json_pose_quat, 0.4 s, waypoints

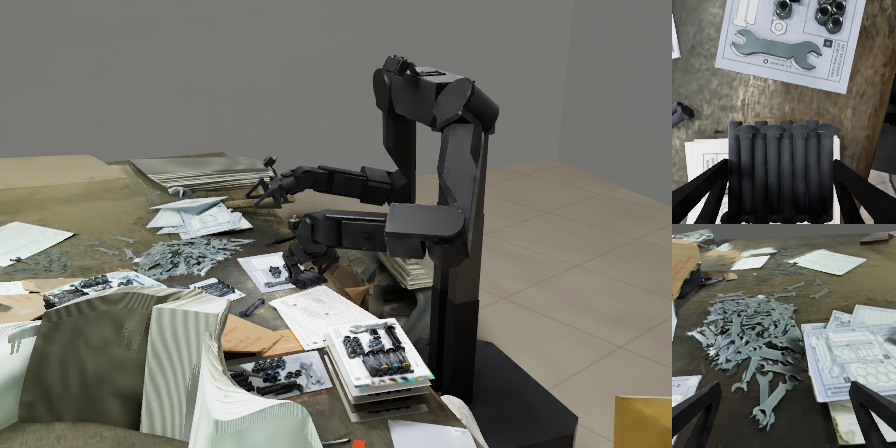R 419 -297 120, 94 1 -33, 0 -100 -3, 99. L 400 165 68, 8 -38 -92, -97 -24 2, 79. Camera 889 1755 808, -31 -89 -34, -94 34 0
{"right": {"position": [0.419, -0.297, 0.120], "rotation": [0.013, -0.815, 0.007, -0.579], "gripper": 0.099}, "left": {"position": [0.400, 0.165, 0.068], "rotation": [0.129, 0.772, -0.603, 0.152], "gripper": 0.079}}

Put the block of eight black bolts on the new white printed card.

{"right": {"rotation": [0.012, -0.815, 0.006, -0.580]}, "left": {"position": [0.388, 0.273, 0.079], "rotation": [0.124, 0.795, -0.567, 0.175], "gripper": 0.037}}
